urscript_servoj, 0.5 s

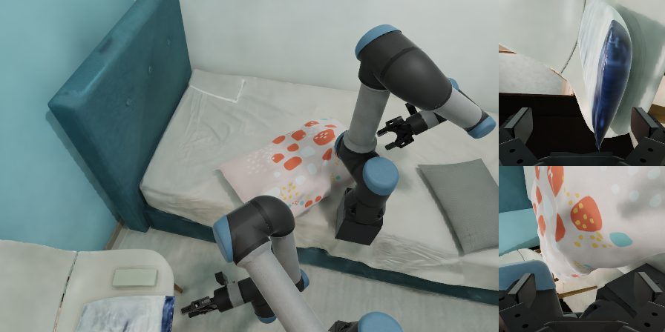R joints -327 -94 130 -73 -81 -75, -32 -478 707, 75 30 -59, -59 -9 -80, 85. L joints -222 -12 121 -261 -20 57, 546 252 503, 85 50 -17, -9 -17 -98, 85. Camera 275 479 1679, 14 -59 -80, -97 -23 0
servoj([-5.7047, -1.6432, 2.2678, -1.2669, -1.4094, -1.3120]) # right
rq_move(1) # right
servoj([-3.8661, -0.2063, 2.1204, -4.5578, -0.3483, 1.0019]) # left
rq_move(1) # left

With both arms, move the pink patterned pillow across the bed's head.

servoj([-6.1590, -1.0226, 2.2179, -1.5749, -1.1250, -1.3961]) # right
rq_move(0) # right
